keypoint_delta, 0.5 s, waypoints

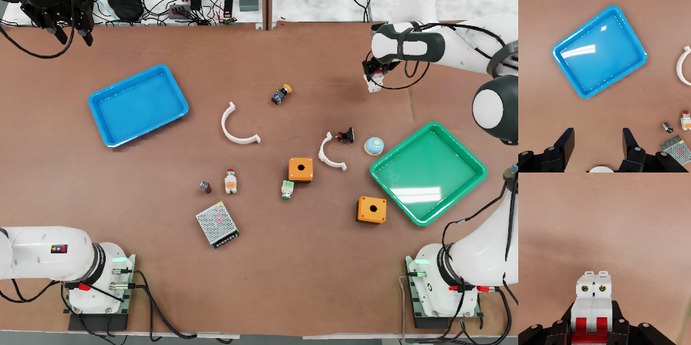R 393 970 728, 0 100 1, 98 0 21, 38. L -447 582 556, -5 100 -3, 100 5 -7, 57. Camera 1064, -2 94 35, 100 3 0

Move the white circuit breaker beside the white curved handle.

R365491422538501505465501486 L593661400499499494512503520
